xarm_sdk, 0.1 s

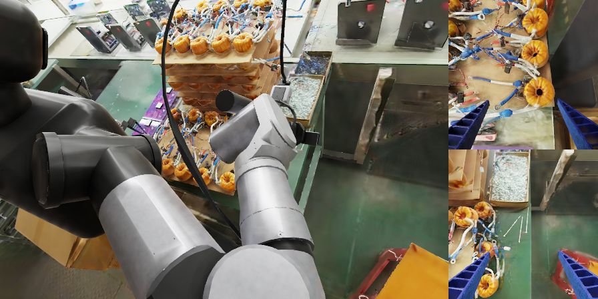R 292 -371 199, 58 2 -81, 3 -100 0, 103. L 161 171 136, 5 -63 -78, -100 -3 -4, 103. Camera -40 -526 746, 36 47 -81, 39 -86 -33
right.set_servo_cartesian([292.0, -370.8, 199.3, -179.7, -35.8, 1.8])
right.set_gripper_position(850)
left.set_servo_cartesian([161.0, 170.8, 136.0, -177.2, -39.0, -89.8])
left.set_gripper_position(850)

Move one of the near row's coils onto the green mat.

right.set_servo_cartesian([292.0, -371.0, 199.2, -179.8, -35.8, 1.8])
left.set_servo_cartesian([131.6, 164.9, 134.3, -179.9, -38.8, -91.2])
